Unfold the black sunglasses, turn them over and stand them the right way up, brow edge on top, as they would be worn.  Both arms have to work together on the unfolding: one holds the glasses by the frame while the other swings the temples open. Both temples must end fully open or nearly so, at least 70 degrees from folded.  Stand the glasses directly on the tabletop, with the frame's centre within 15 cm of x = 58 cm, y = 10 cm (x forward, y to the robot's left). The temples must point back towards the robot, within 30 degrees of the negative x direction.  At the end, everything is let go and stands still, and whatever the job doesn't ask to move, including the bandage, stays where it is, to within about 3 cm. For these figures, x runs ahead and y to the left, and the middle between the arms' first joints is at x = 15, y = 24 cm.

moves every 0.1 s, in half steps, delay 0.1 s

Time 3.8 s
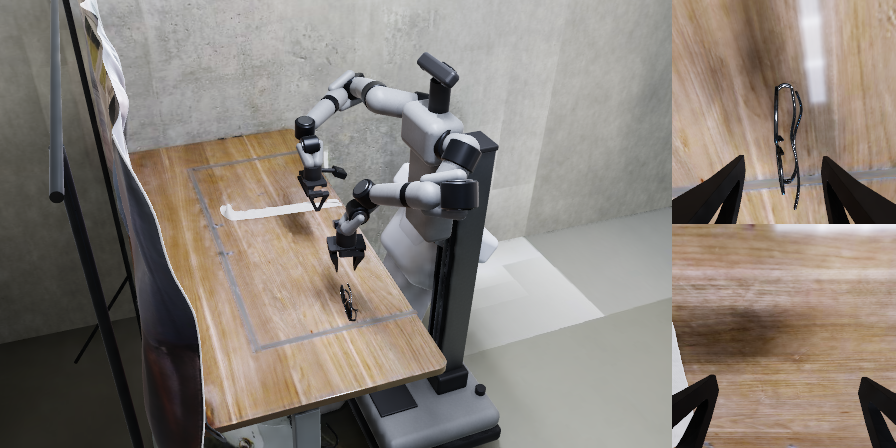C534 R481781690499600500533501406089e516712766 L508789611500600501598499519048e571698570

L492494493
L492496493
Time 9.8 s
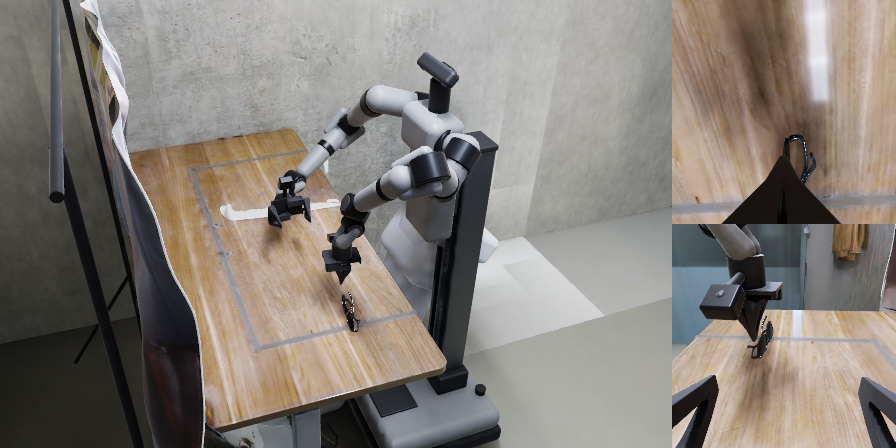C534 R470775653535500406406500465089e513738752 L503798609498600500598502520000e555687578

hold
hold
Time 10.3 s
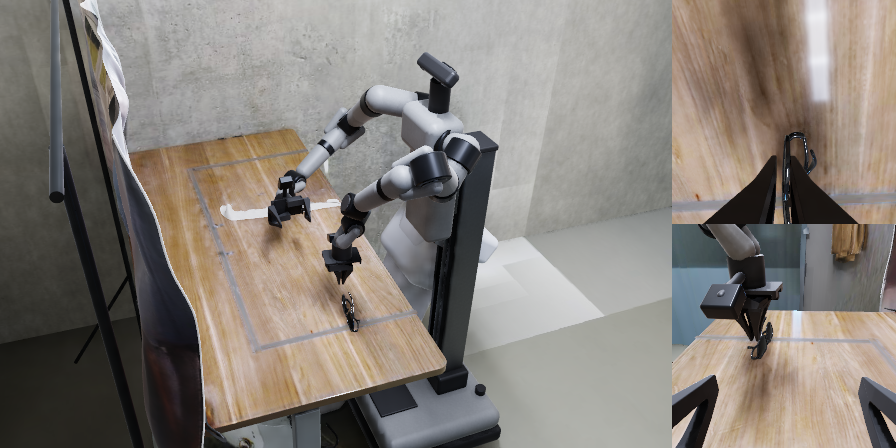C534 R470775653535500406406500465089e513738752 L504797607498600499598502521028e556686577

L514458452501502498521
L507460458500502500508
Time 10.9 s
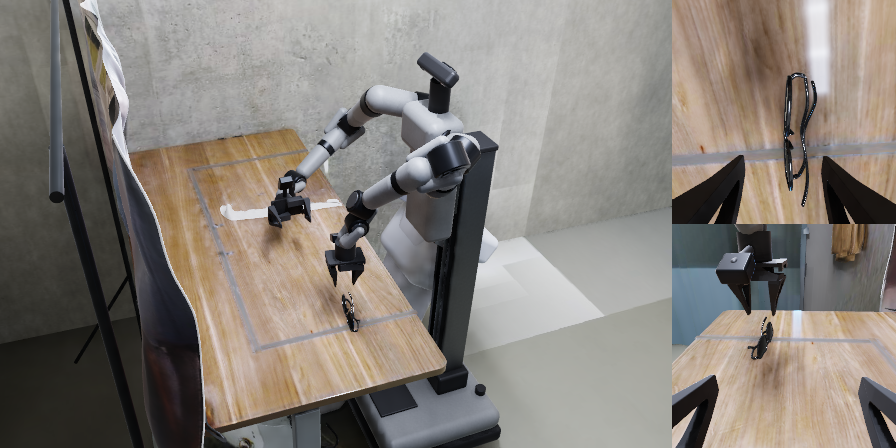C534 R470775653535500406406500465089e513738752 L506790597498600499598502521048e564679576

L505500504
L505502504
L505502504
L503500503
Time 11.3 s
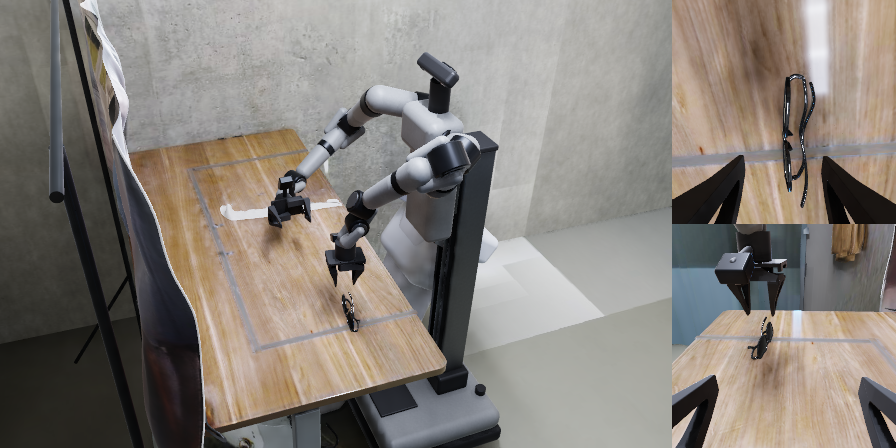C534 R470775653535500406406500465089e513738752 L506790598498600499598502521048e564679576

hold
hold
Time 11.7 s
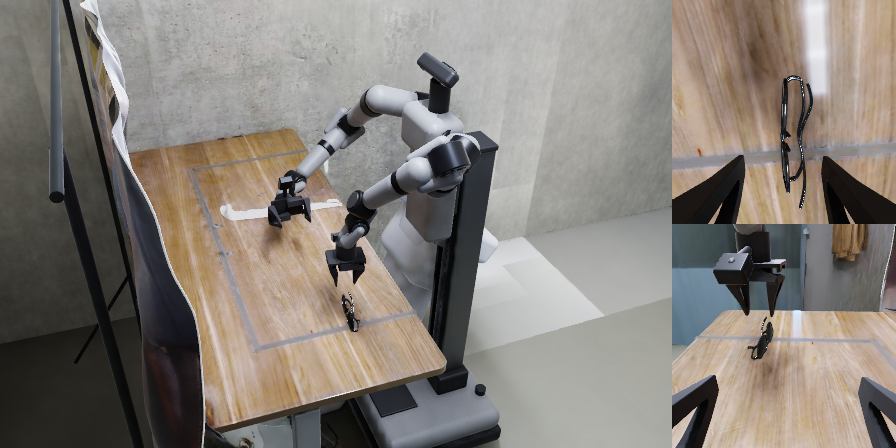C534 R470775653535500406406500465089e513738752 L506790598499600499598501520048e564679576

L499520502500500500471
L500538504500500500483
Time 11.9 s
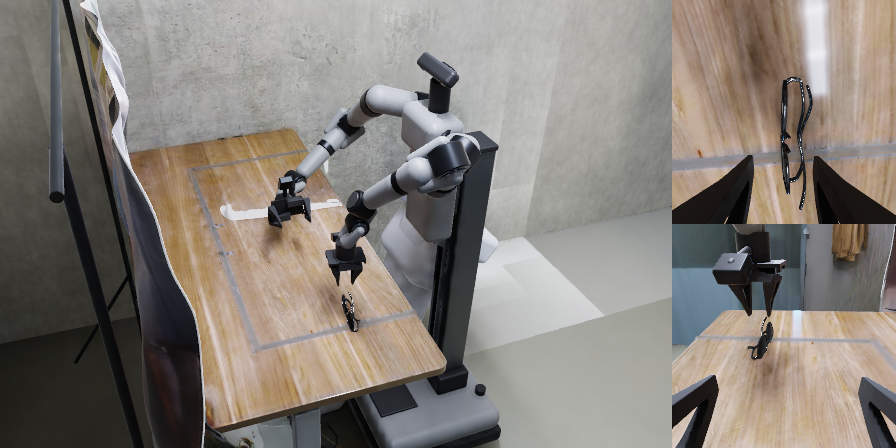C534 R470775653535500406406500465089e513738752 L507791599500600500598500520019e564680576

L497552503
L494554500
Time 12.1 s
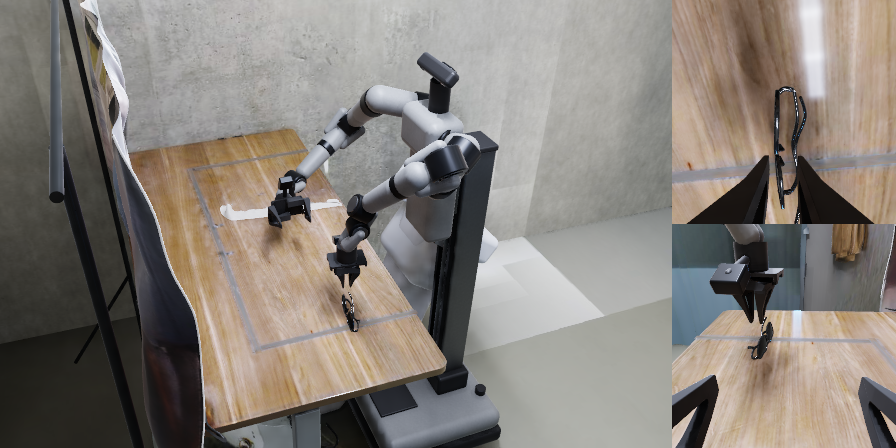C534 R470775653535500406406500465089e513738752 L507796600500600501598500519018e562683575

L497552497
L496544494
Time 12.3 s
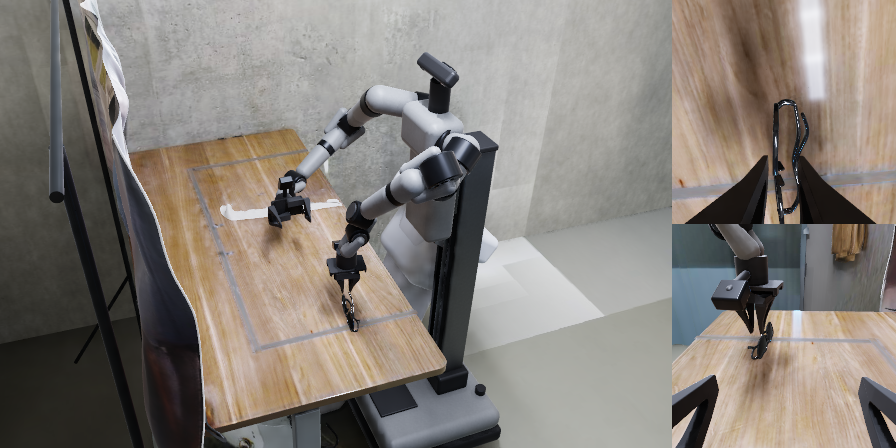C534 R470775653535500406406500465089e513738752 L507801601500600501598500519018e560687575

L494538493
L494528493
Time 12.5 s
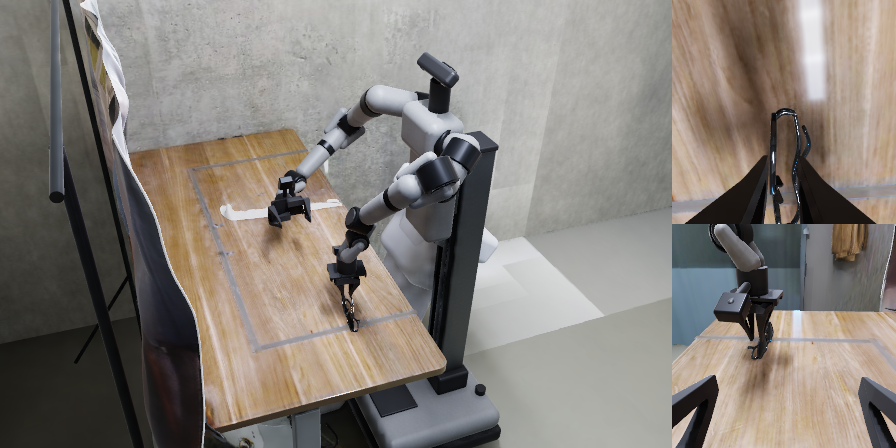C534 R470775653535500406406500465089e513738752 L508805601500600501598500520018e558690575

L491518495
L489506496497500503481e487500506
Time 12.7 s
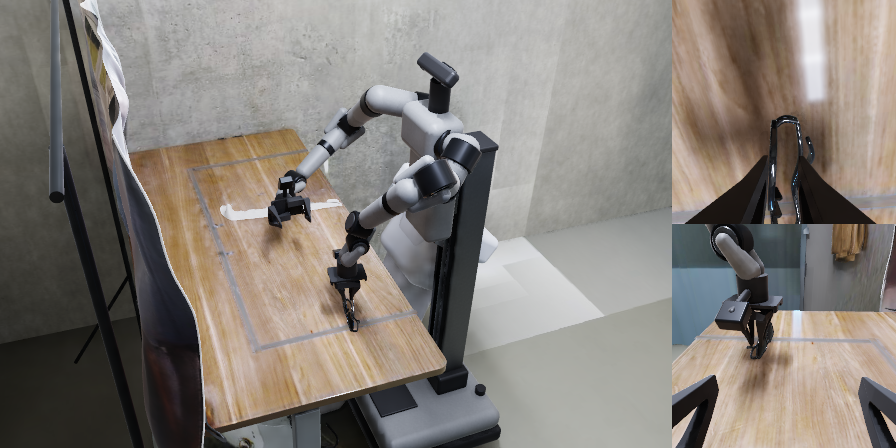C534 R470775653535500406406500465089e513738752 L508807601501600501598499520018e557691575

L489502494497500503481e489494507
L492500493499498502493
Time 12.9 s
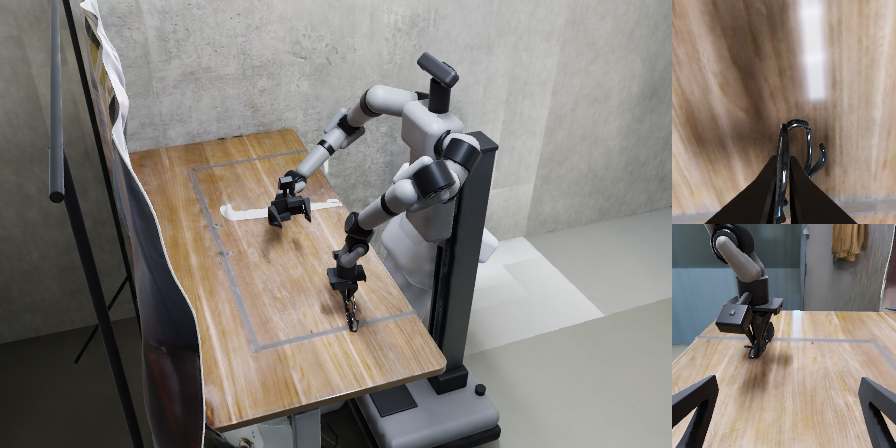C534 R470775653535500406406500465089e513738752 L507807601500600500598500519006e556691575

L494500493499498502494
L494500493499498502494
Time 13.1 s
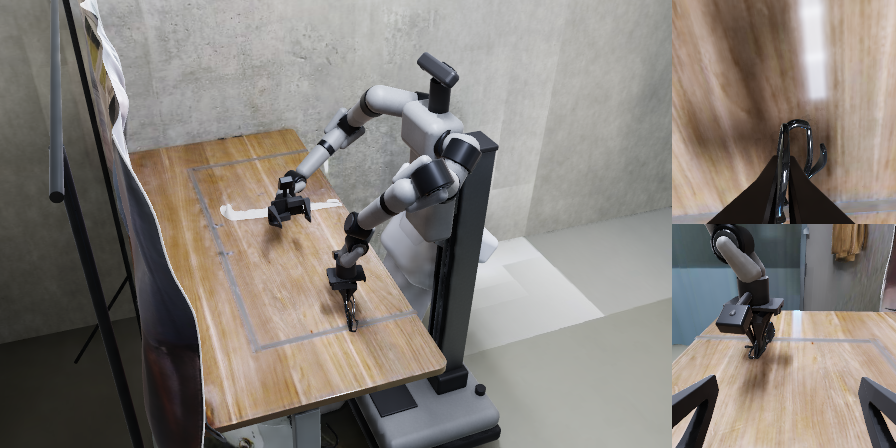C534 R470775653535500406406500465089e513738752 L507807601500600500598500519006e556691575

L496500494499498502494
L496490494
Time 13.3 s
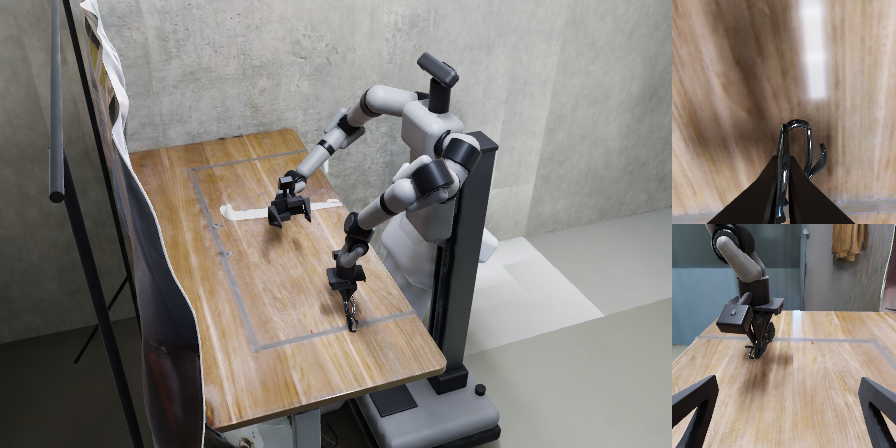C534 R470775653535500406406500465089e513738752 L507807600500600500598500519006e556691576

L499482497
L498462499
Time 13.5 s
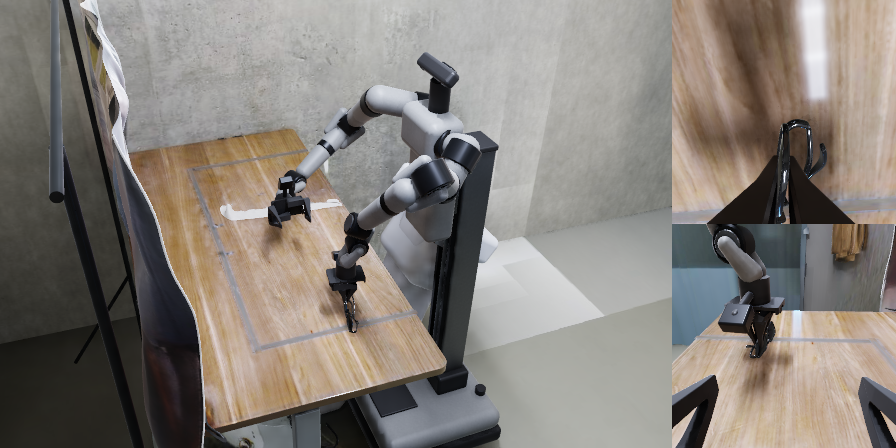C534 R470775653535500406406500465089e513738752 L506806599499600499598501520006e557690576

L499448504
L501456503
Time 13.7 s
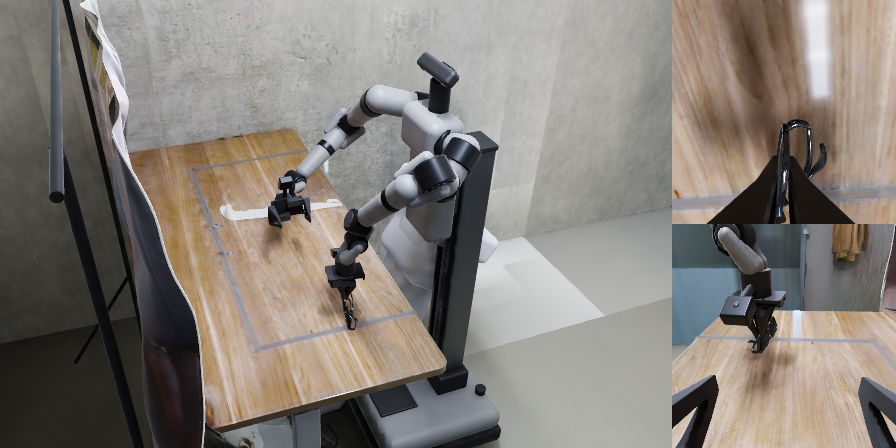C534 R470775653535500406406500465089e513738752 L506803599499600499598502520006e557688576

L502468501
L506486502
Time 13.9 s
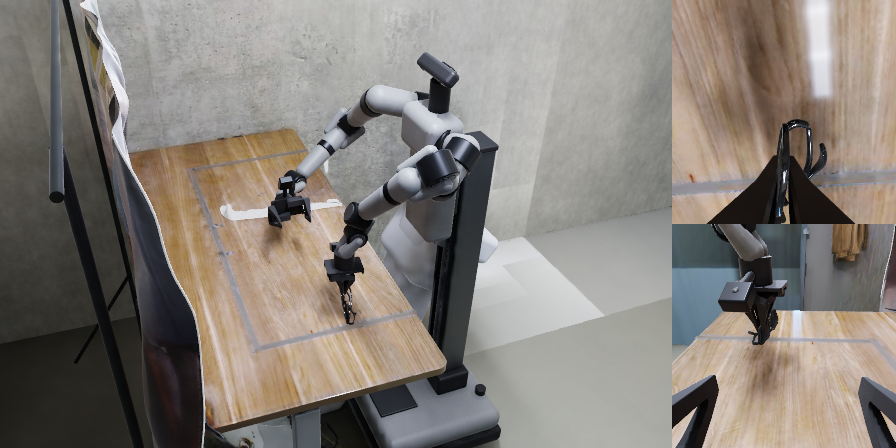C534 R470775653535500406406500465089e513738752 L505798599498600499598503520006e559685576

L507496505
L507498505
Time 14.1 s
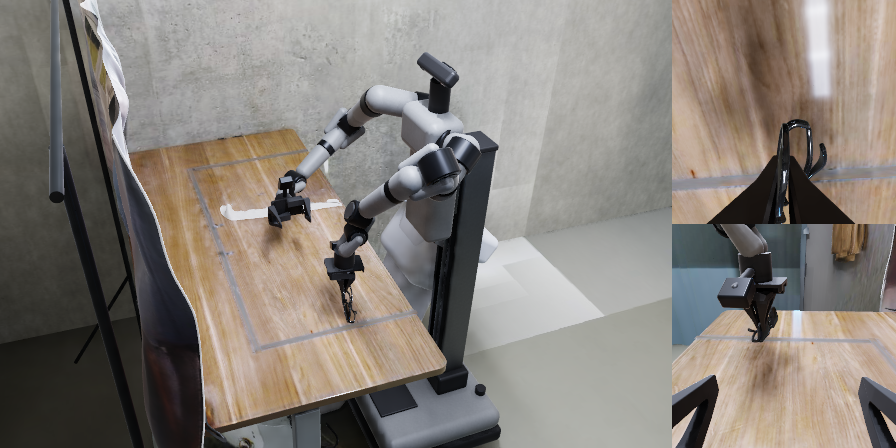C534 R470775653535500406406500465089e513738752 L505798599498600499598502520006e559684576

L507500505
L505500504
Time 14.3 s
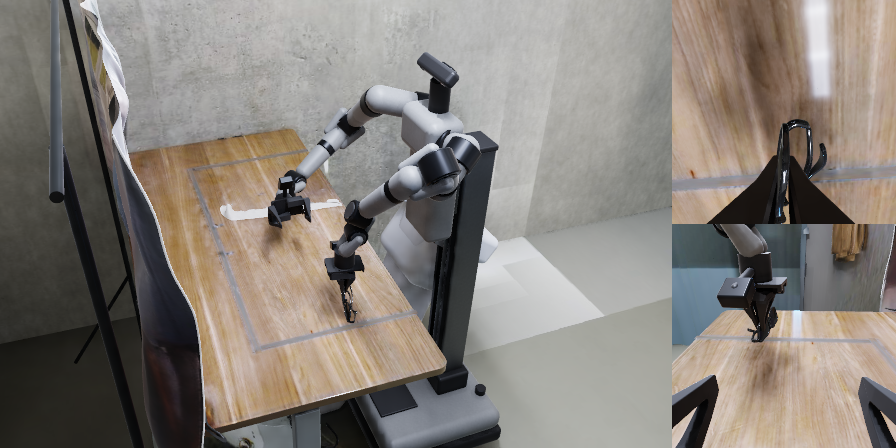C534 R470775653535500406406500465089e513738752 L506798599498600500598502520006e559684576

hold
hold
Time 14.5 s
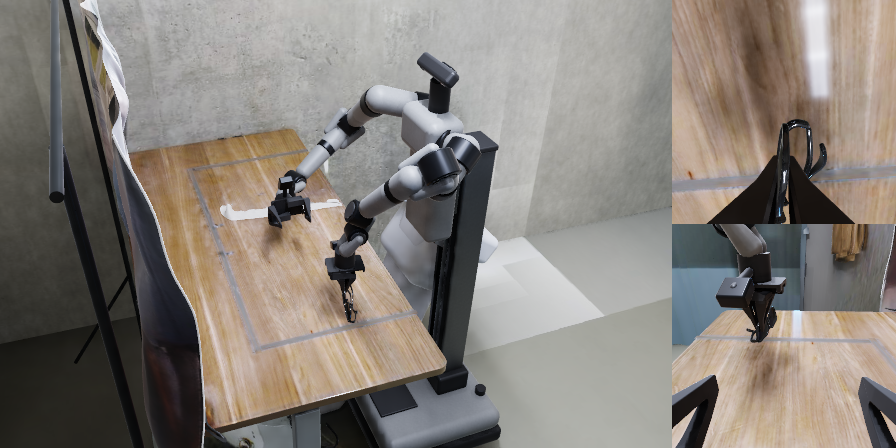C534 R470775653535500406406500465089e513738752 L506798599499600500598501520006e560684576

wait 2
L500496506504500501494
L496492511510500502494
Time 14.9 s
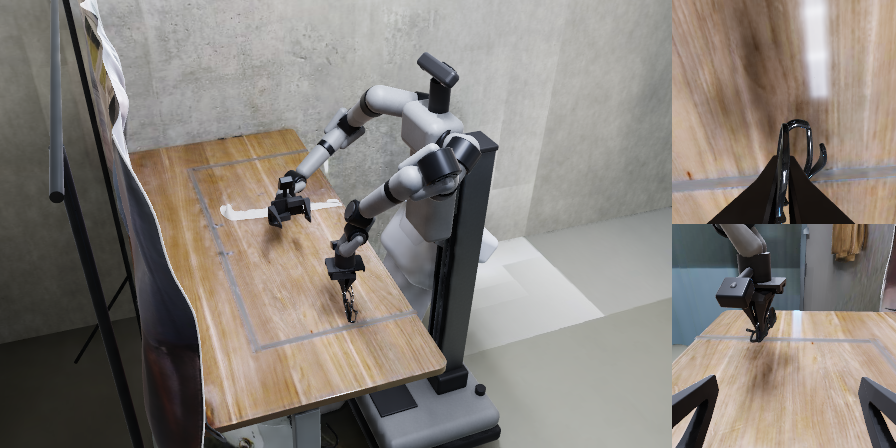C534 R470775653535500406406500465089e513738752 L506797600499600500598501520006e560684576

L488482521521500506494
L481474527529498508494
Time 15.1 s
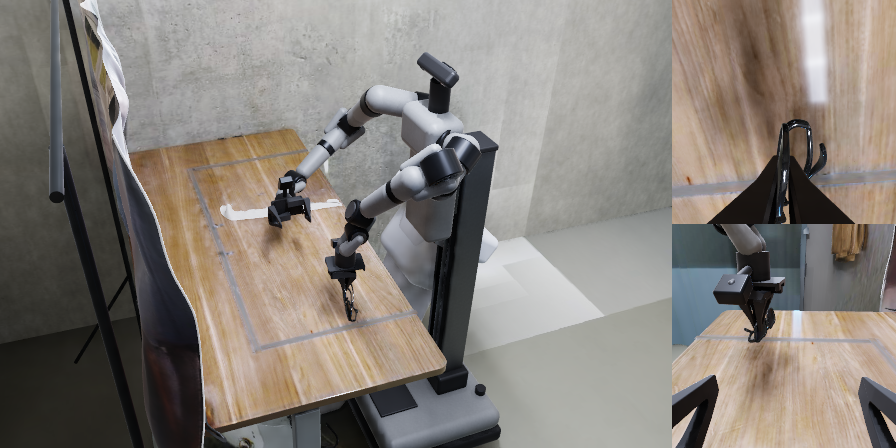C534 R470775653535500406406500465089e513738752 L506796603498600508598500520006e563684575

L476468532533498510494
L473466533534500511494
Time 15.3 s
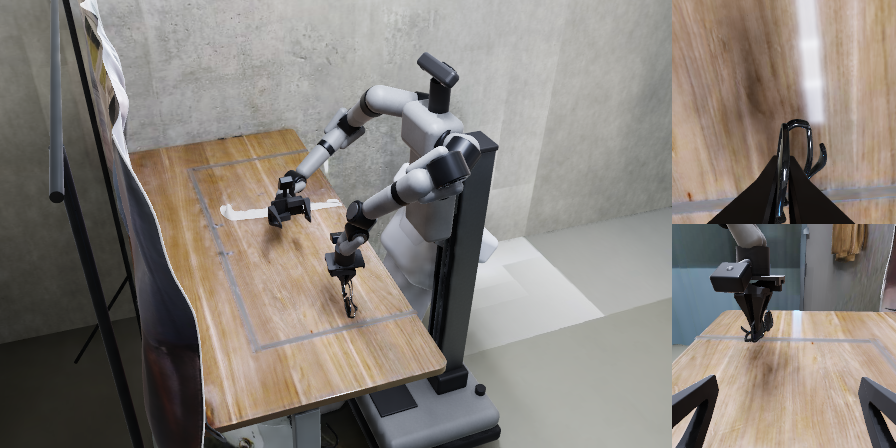C534 R470775653535500406406500465089e513738752 L505793607496598520598500520006e566685573

L472466530536498511494
L472466530536498511494
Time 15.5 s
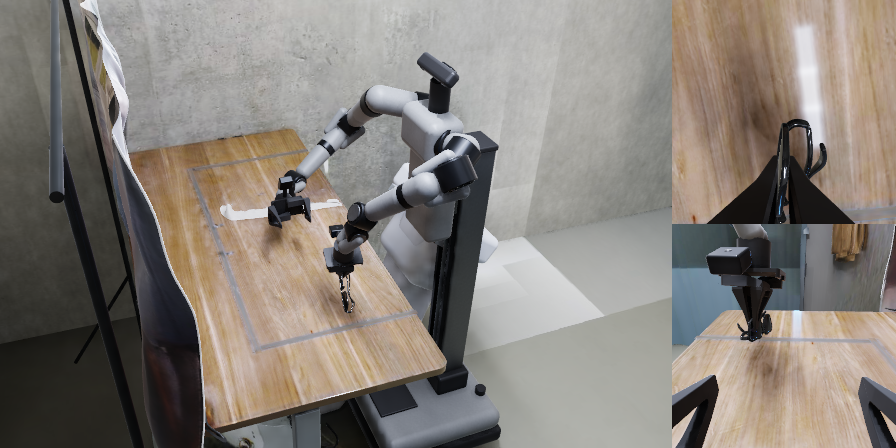C534 R470775653535500406406500465089e513738752 L502790611493594533598500520006e570687571

L474468531537498509494
L476468532537496509494
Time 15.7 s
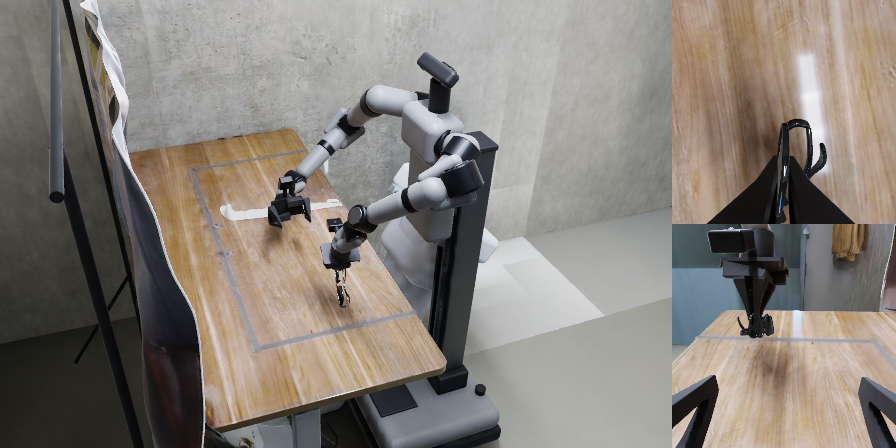C534 R470775653535500406406500465089e513738752 L499786614489589545598502520006e573690570

L479470533537496509494
L479470535537498509494
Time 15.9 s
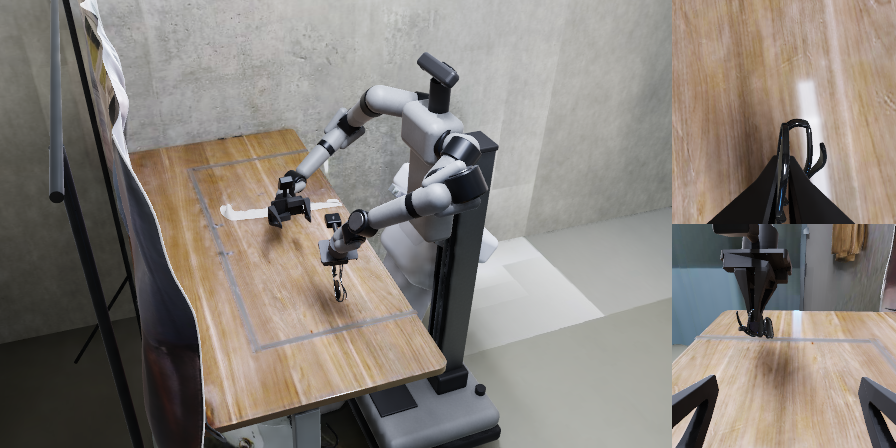C534 R470775653535500406406500465089e513738752 L498783618486582556598501522006e575693569

L477468534537498509494
L479470535537498509494
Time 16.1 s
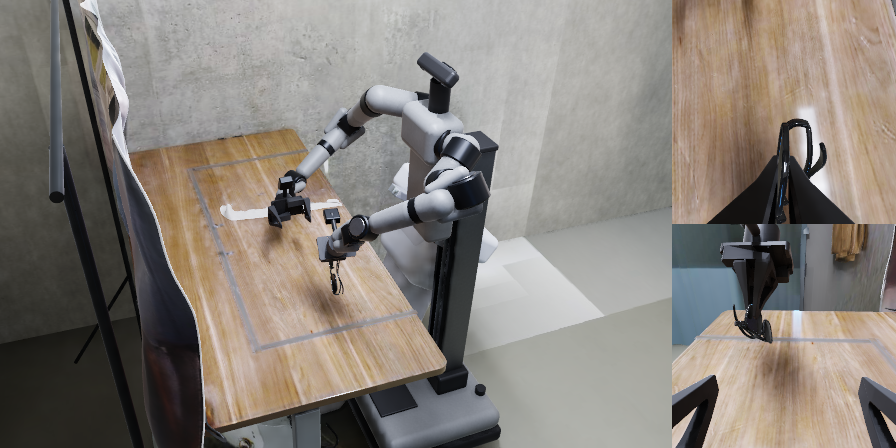C534 R470775653535500406406500465089e513738752 L496780622484573566598502522006e577696568

L479472533538498507495
L479472533536498507495
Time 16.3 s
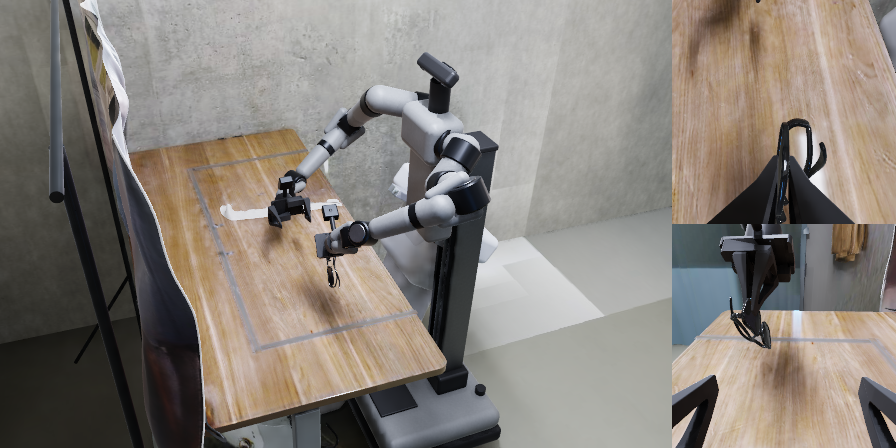C534 R470775653535500406406500465089e513738752 L493776626481562576597502523006e577699568

L479474533535498509495e473508503
L481474535535500509495e464504506
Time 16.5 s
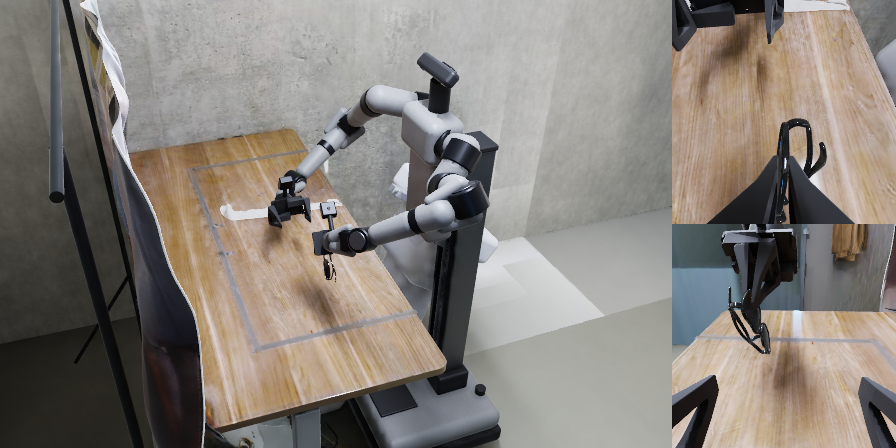C534 R470775653535500406406500465089e513738752 L492772630479550584597502523006e575701568

L479476533534498506494
L477474534536498507494
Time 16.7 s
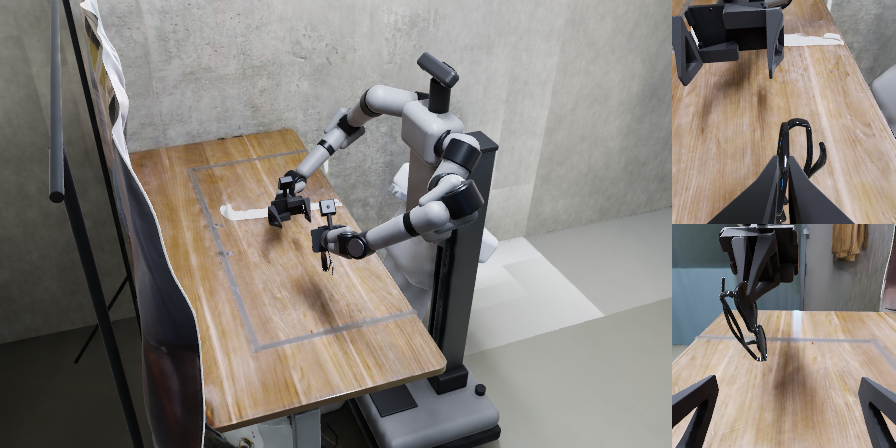C534 R470775653535500406406500465089e513738752 L489769633477539589597501525006e572702568

L482476536538500507494e458516510
L483478534536500507494e450512514
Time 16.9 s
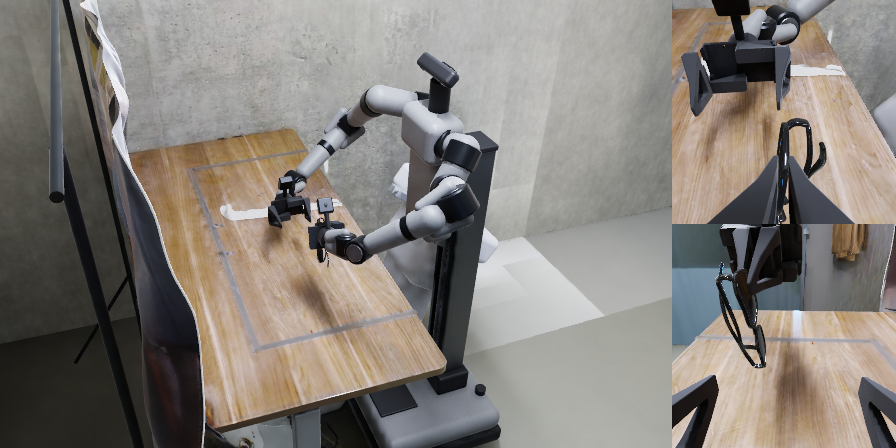C534 R470775653535500406406500465089e513738752 L487765637475524594597501525006e569704569

L483482534532500505495
L483478534531500507495
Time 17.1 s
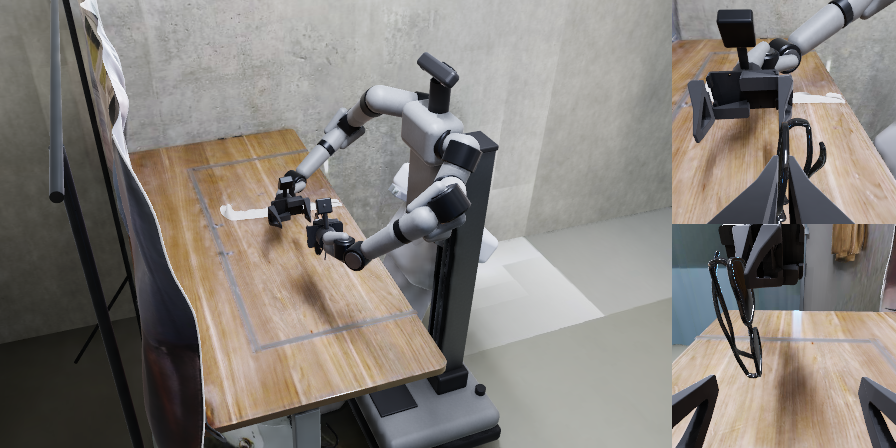C534 R470775653535500406406500465089e513738752 L485762641475513596597500525006e564706571

L488488526524500505495e451502518
L494496517514502503495e455490518
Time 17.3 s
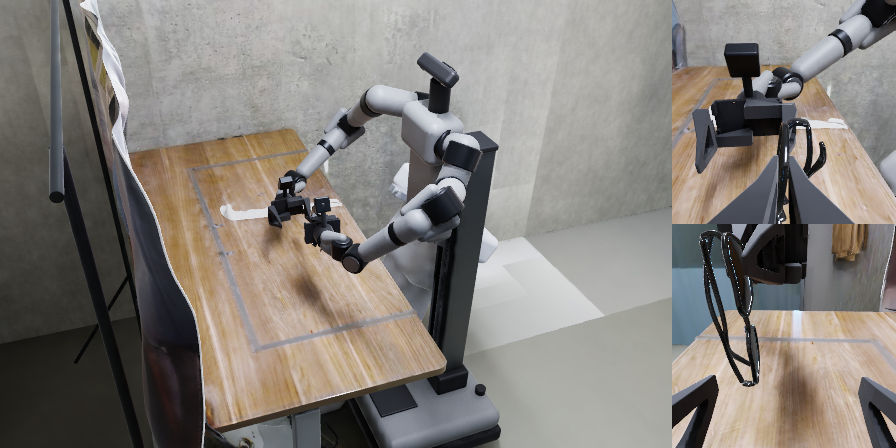C534 R470775653535500406406500465089e513738752 L484760644474502597597499526006e560707572

L497500509
L497500503
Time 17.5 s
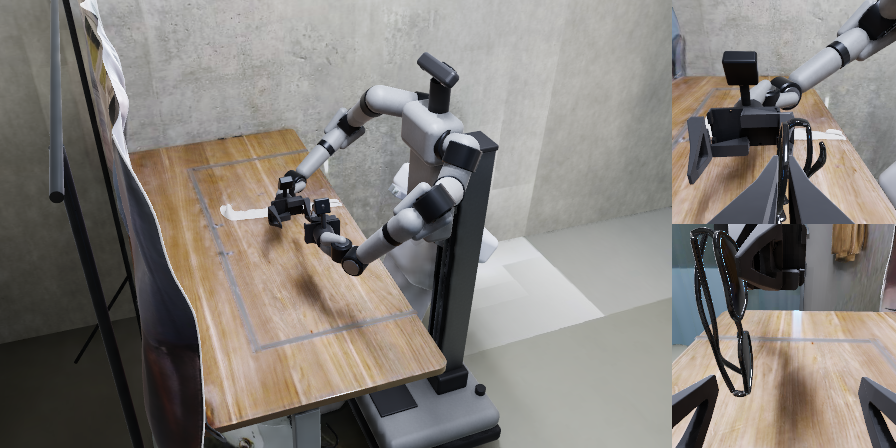C534 R470775653535500406406500465089e513738752 L484760645475499597597499525006e558707573

L496502499
L497502497
